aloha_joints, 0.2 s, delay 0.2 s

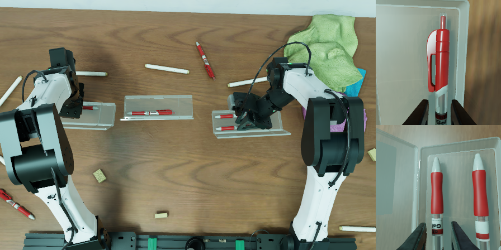R joints 4 130 86 -62 -34 -91, 347 -131 21, -25 55 -80, 97 8 -25, 20. L joints 12 120 77 -38 -11 -75, 394 376 21, 12 25 -96, 99 -3 11, 20. Camera 37 40 930, 32 -2 -95, 1 -100 2
[0.205, 2.093, 1.348, -0.666, -0.198, -1.301, 0.22, 0.071, 2.270, 1.509, -1.076, -0.598, -1.593, 0.22]

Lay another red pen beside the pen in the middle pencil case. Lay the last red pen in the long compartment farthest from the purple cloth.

[0.213, 1.959, 1.447, -0.841, -0.195, -1.276, 0.17, 0.093, 2.147, 1.617, -1.178, -0.569, -1.463, 0.18]
